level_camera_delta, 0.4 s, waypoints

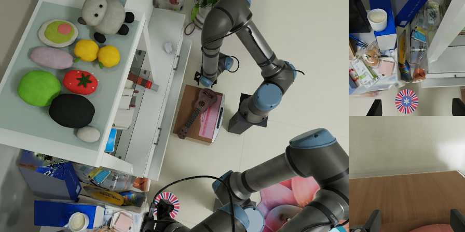R 209 1528 640, 4 93 -36, 96 -14 -26, 88. L -74 855 -114, -44 89 13, 26 -2 97, 87. Camera 1658, 0 96 27, 100 0 0

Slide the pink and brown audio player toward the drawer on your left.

R499528501500500500500
